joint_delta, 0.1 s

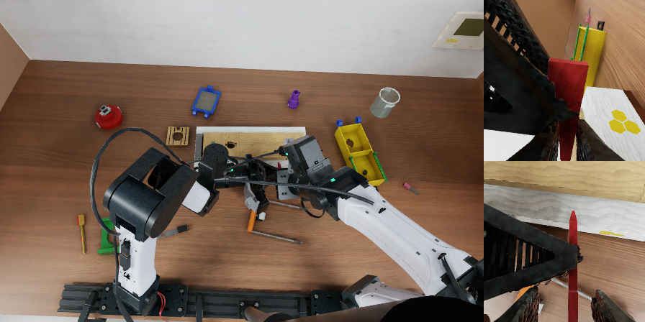R joints 32 77 50 -34 2 21, 277 -80 128, 43 23 -87, 21 -97 -14, 34. L joints -29 116 38 66 50 92, 305 -66 104, 18 -97 -14, -17 10 -98, 11. Camera -32 33 836, 45 0 -89, 3 -100 2

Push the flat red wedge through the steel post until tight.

R496498473510500495499 L500500500500500500489
